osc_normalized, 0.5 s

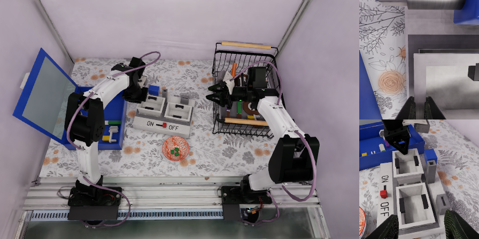R 349 -151 248, 33 85 -42, 93 -37 -1, 37. L 413 156 101, 20 -7 -98, -20 -98 3, 8. Camera -165 8 937, 50 -4 -87, -2 -100 4

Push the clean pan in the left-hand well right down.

[0.000, 0.000, 0.000, 0.000, 0.000, 0.000, 0.19, -0.009, -0.006, -0.082, 0.000, 0.000, 0.000, 1.00]
